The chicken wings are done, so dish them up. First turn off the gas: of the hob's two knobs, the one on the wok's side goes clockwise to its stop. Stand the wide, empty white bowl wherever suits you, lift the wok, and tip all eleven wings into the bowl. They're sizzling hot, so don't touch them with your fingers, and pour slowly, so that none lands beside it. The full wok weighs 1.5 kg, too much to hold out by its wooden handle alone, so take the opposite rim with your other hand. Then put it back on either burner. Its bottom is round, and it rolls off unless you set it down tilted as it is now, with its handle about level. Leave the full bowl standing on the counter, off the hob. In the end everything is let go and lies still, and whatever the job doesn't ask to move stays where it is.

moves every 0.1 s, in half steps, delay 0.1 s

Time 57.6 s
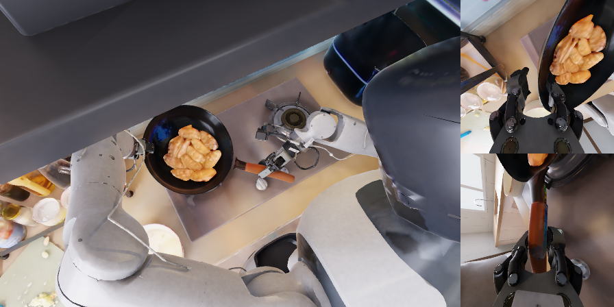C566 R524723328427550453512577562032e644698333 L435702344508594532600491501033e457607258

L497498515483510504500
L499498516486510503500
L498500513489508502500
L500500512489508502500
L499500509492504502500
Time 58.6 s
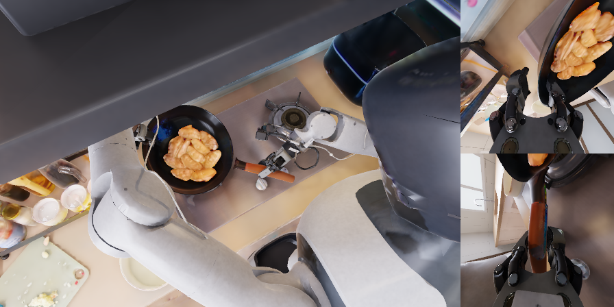C566 R524723328427550453512577562032e644698333 L435701348507599511599494489033e463611275

L499500509492506502500
L502500508492504502500
L501500510492506502500
L502500511492508502500
L502500511492506502500
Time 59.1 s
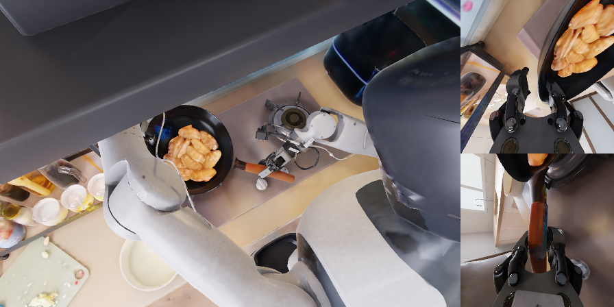C566 R524723328427550453512577562032e644698333 L435701350506600503598494484033e466615281

L503500507494504501500
L499502504
hold
hold
hold
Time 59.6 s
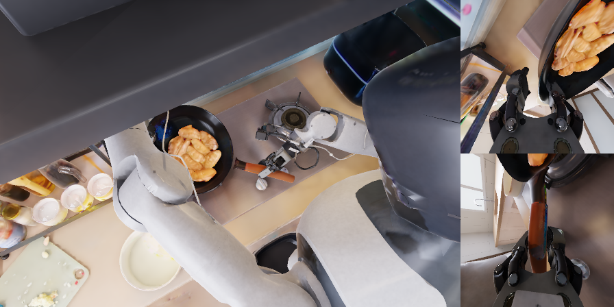C566 R524723328427550453512577562032e644698333 L435701351506600500598495482033e468618284

hold
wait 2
L502500501500500500466
L502500501500500500466
L500500500500500500480
hold
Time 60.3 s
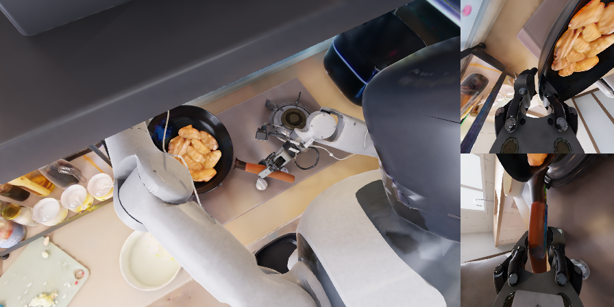C566 R524723328428550453513577562032e644698333 L435701351506600500598495482003e468618284

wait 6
R499488497503500499490 L501488496
R499478494 L498478492503498499497
R495468492 L497468491
R493462493502498504490 L496462495
R493462493 L495462497504500501497
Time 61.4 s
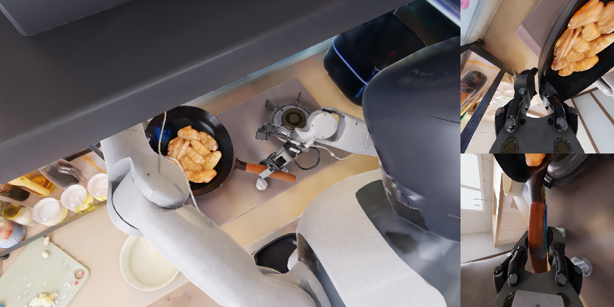C566 R525720326429552453514576564032e644697334 L435697348506600500598494482003e467614281

R494464494502500504490 L495466497
R493470493505498503490 L495470490506498502497
R493476493507496504490 L494474484509496501497
R493478493507494504490 L493476478509496501497
R491478492505494503490 L493476478509496501497
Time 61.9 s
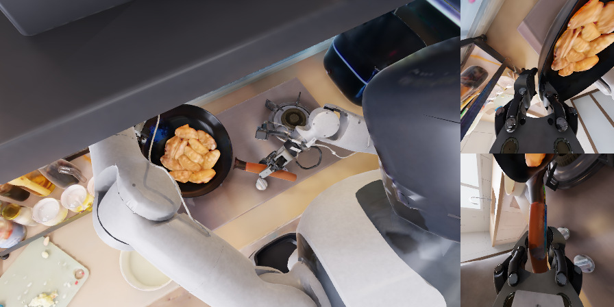C566 R524715325429554454512573567032e643696335 L434692344506600505599495484003e464608274

R491478492508494503490 L491474480509496501497
R491480492508494503490 L492476483509496501497
R491484492507494504490 L491480480509496501497
R489484491507494504490 L491482477509494501497
R489484491507494504490 L489482476509494501497e496476462
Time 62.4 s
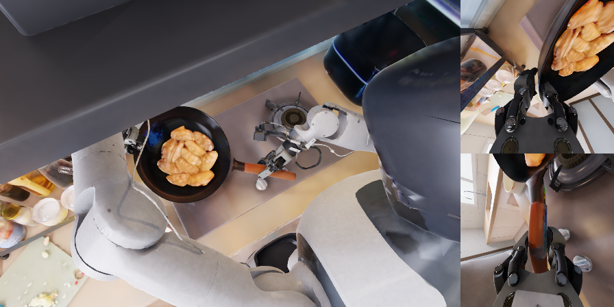C566 R523713324431556454509569572032e641695337 L433689338505599511599496488003e462602264

R488484492507494504490 L490482479509494501497e498478463
R490484493508492503490 L490480479509494501497
R490486493508492503490 L490482479509494501497
R487486494507494504490 L489482481509496501497
R485488493505494503490 L488484478511496502497
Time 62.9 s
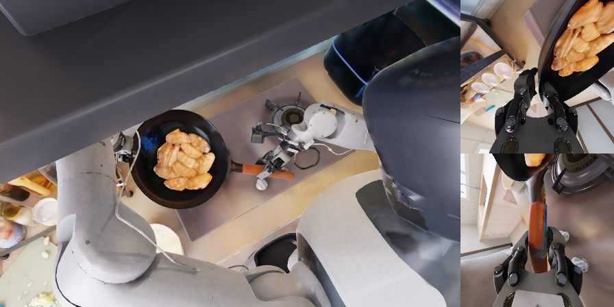C566 R521712323433559455505565576032e638694340 L431687331505599516600496493003e460599254

R485488493506492502490e485488519 L488486478511494502497
R487488494508492503490e487486520 L488486478509494501497
R489488495507494504490 L489484481509494501497
R487488494507494504490 L489484481511494502497
R484488495508494503490 L487486480511494502497
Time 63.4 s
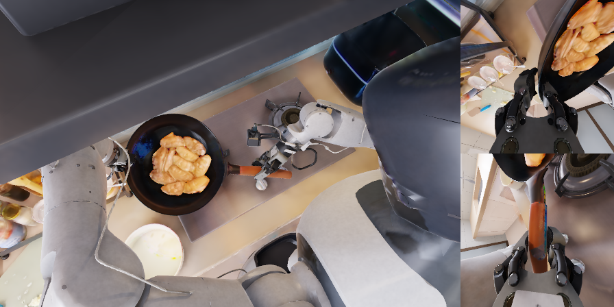C566 R519712322435561455501560580032e635693342 L428686324503597523600497498003e458598243

R484488495508494503490 L487486480511494502497
R484488495507494504490 L487486480511494502497
R484490495507494504490e484486518 L487486480509496501497
R483490494508494503490e484484521 L484486480509496501497
R484488495508492503490 L486486481511494502497
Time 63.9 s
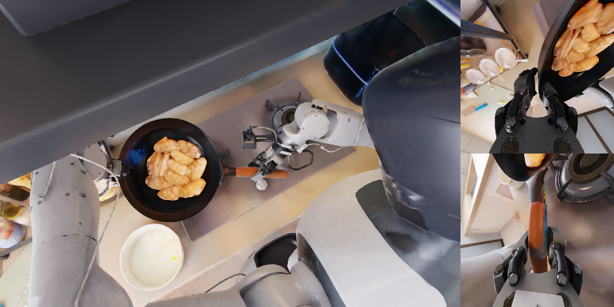C566 R516711322437564456497555584032e631691345 L426685317502596529600498502003e457600232

R483488496506492502490 L485486479511494502497
R482490495506494502490 L484488480511494502497
R481490492507494504490 L483488482511494502497
R483490494507494504490 L486488481511494502497
R482488495506494502490e480484516 L484486480511494502497
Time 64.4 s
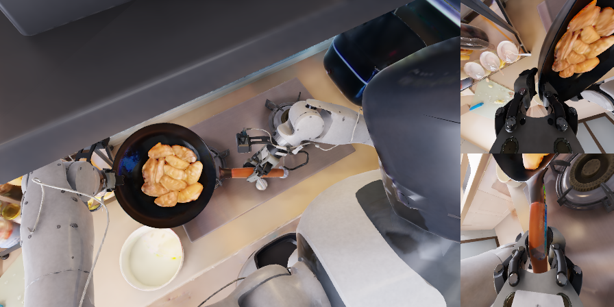C566 R513710321439566457492549587032e627689347 L423685310500594535600498507003e457604221

R482488495506494502490e479482517 L484486480511496502497
R482490495508494503490 L483486482511496502497
R480490494507494504490 L483486482508494503497
R478490493505494503490 L481488481508494503497
R478490493506494502490 L481488481509494504497
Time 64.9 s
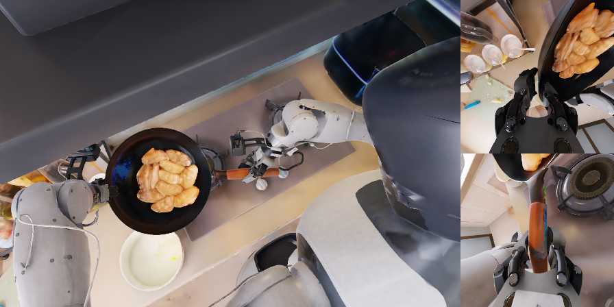C566 R509710320440568458488545589032e622686350 L420684304497592540599498512003e458609211

R480490494508492503490 L481488481511494502497
R479490496508494503490e479480515 L483488482511496502497
R478490493506494502490e477478514 L481488481509496504497
R478488493506494502490 L480488480509494504497
R476488494505494503490 L480486480509494504497
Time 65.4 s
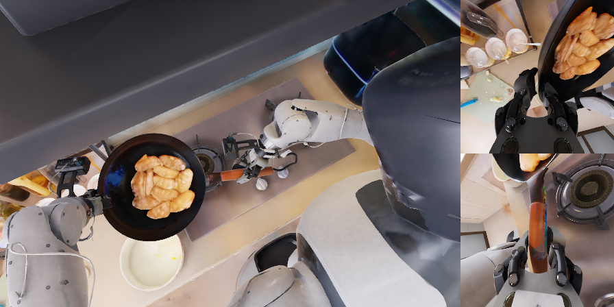C566 R504709320442571459484539591032e617683352 L416684298495589546599497516003e460610205

R476490494505494503490 L480488480508494503497
R477490492506494502490 L480488480508496503497
R477490492508494503490 L480490480508496503497
R476490494508494503490 L480490480508494503497
R476488494505494503490e474480507 L478490479508494503497
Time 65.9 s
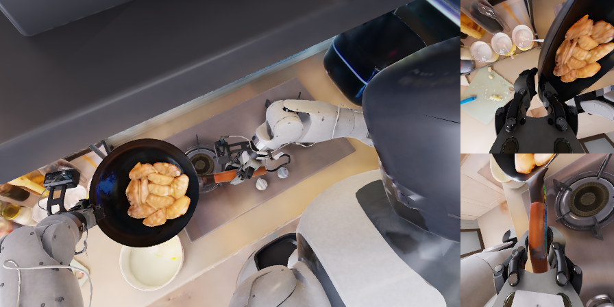C566 R500708319444573461479534592032e611681352 L412684292492586550598497520003e464606202

R474488493505494503490e473478509 L478490479508494503497
R474488493508494503490 L475490479509494504497
R472488491508494503490 L475490479509494504497
R472488491505494503490 L476490478508494503497
R472490491505494503490 L475492479508496503497
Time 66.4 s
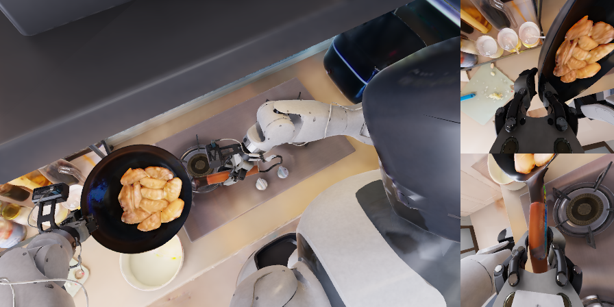C566 R494708318445575462475529592032e604677353 L408685285490583554597496525003e467603200

R472490491505494503490 L474492481508496503497
R472488491505494503490 L475492479508494503497
R470488490505494503490 L475492479508494503497
R470490490506494502490 L473492480508494503497
R472490491506494502490 L474492481508496503497
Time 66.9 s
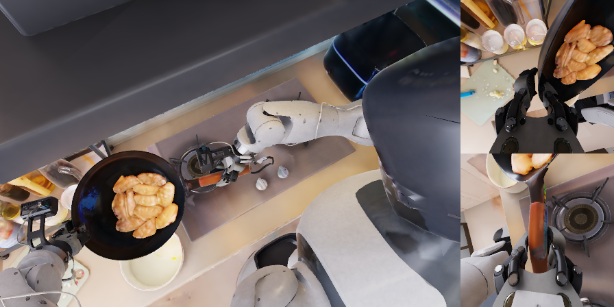C566 R488707317447576463471524593032e598674352 L404686280487581558596495528003e468603199

R470490490505494503490 L474490481509496504497
R472490489505494503490 L474492481508496503497
R470492488505496503490e473478497 L473492480507496504497
R469492489505496503490e472476496 L472492481507494504497
R472492491506494502490 L473494483508494503497
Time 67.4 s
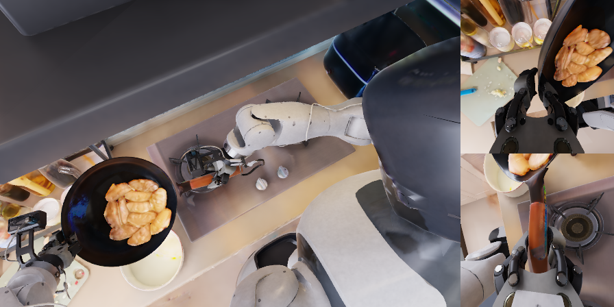C566 R482707315447577465468520593033e591671350 L399687274484578561595494531003e468603198

R470490490506494502490 L473494483508496503497
R470492490505496503490 L472494481508496503497
R472494489503496502490 L472494484507496504497
R473494490503496502490 L474496485507496504497
R475494491503496502490 L474494488505496503497
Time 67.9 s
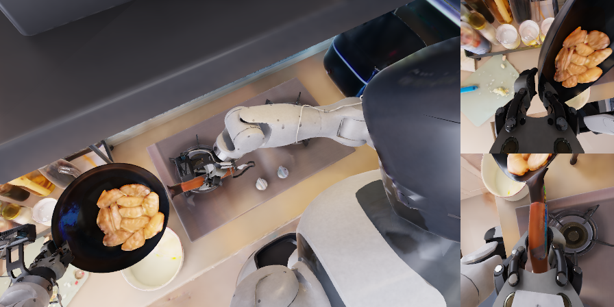C566 R475707314448579467464515592033e585668347 L394689270482575564594493534003e468605197

R475494491 L474492488505498503497
R478494490503496502490 L476492489505498503497
R481494492 L480494490505496503497
R483494494503498502490 L482494491505498503497
R485494493 L484492495
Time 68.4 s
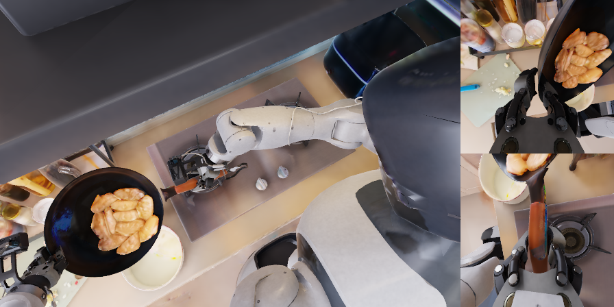C566 R471707313449580468463513592033e581666345 L391690266481573566593493536003e467606198

R487494494 L483492496
R487494494501498503490 L483492496503498502497
R487494494 L484492495
R487496494 L484492495
R487496494502498501490 L486492496
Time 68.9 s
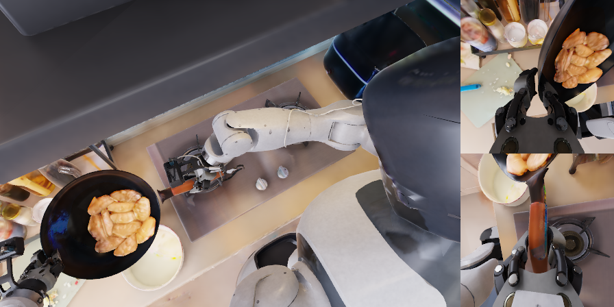C566 R469708312448579468462513592033e579665343 L389690265480573566593492536003e466608198

R489496495 L486492496503498502497
R489494495 L488492497
R489496495502498504490 L487494498
R489496495 L485492497505498503497
R490496493 L486492496
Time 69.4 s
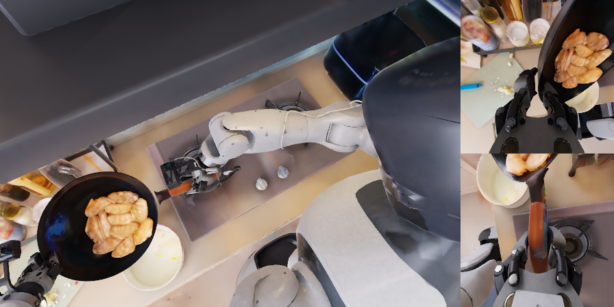C566 R467708311448580469461511592033e577664342 L387691264480572567593492537003e465609198

R490496493 L486492496
R489494495502498501490e489484498 L485490497
R489494495e489484498 L487490498
R491494496 L487490498
R493496496 L488492500
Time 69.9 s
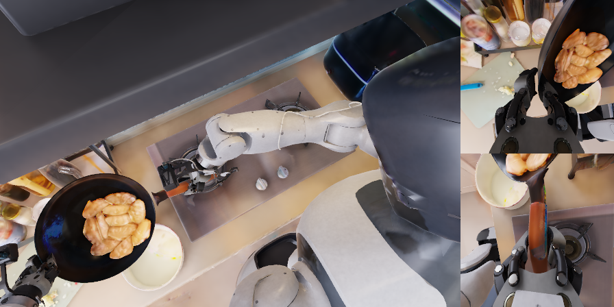C566 R465708311448580469461510591033e575662341 L386692263479571567592492537003e465610198

R495494497 L492490502
R498494496 L492488502
R498494496 L492488502
R498494496 L493488500
R499494497 L494490501
